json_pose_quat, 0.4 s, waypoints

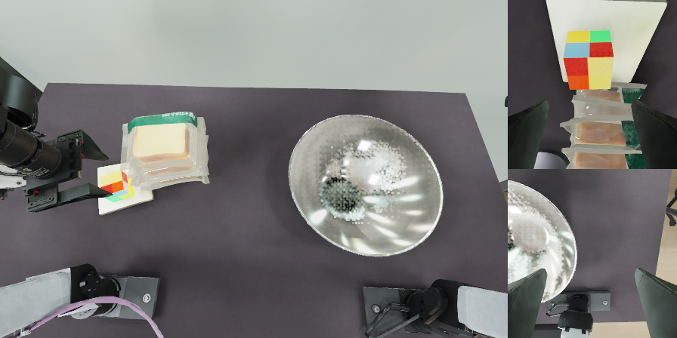R 275 -361 306, 44 -2 -90, -2 -100 1, 87. L 225 333 99, 1 -1 -100, 93 36 1, 83. Camera 55 0 561, 39 4 -92, 4 -100 -2
{"right": {"position": [0.275, -0.361, 0.306], "rotation": [0.007, 0.974, -0.011, 0.227], "gripper": 0.087}, "left": {"position": [0.225, 0.333, 0.099], "rotation": [0.006, 0.568, 0.823, 0.000], "gripper": 0.083}}

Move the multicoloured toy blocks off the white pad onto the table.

{"left": {"position": [0.226, 0.335, 0.040], "rotation": [0.006, 0.566, 0.824, -0.003], "gripper": 0.082}}
